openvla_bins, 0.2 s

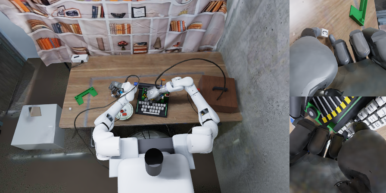R 51 35 1365, -2 33 94, 98 20 -5, 15, tips -44 -152 230, -44 -175 231, -14 -138 140, 5 -143 133, 20 -150 124. L -274 -15 1500, -62 69 37, -56 -72 41, 25, tips -65 150 220, -64 184 220, -32 150 130, -9 154 129, 2 168 111. Camera 1332, -1 -47 -88

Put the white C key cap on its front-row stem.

128 129 128 128 128 128 24 128 128 128 128 128 128 128 128 128 128 128 128 128 128 128 128 121 115 131 139 140 77 128 128 128 128 128 128 128 128 128 128 128 128 128 128 128
